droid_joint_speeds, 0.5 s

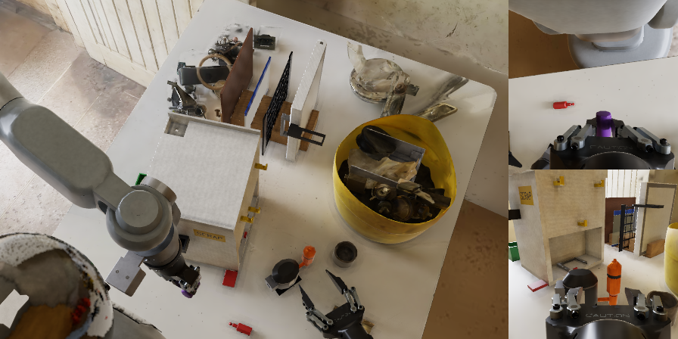R joints -151 -1 73 110 58 31 -20, 367 -192 72, 53 80 -30, 84 -55 1, 63. L joints -47 -55 74 -136 -7 7 67, 223 9 126, -1 -18 -98, 2 98 -18, 22. Camera 43 -229 1156, 40 22 -89, 47 -88 0

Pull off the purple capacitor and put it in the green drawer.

[-0.08, -0.15, -0.04, -0.17, 0.13, 0.25, 0.03, 0.63, 0.05, 0.59, 0.06, -0.13, -0.17, 0.00, -0.05, 1.00]
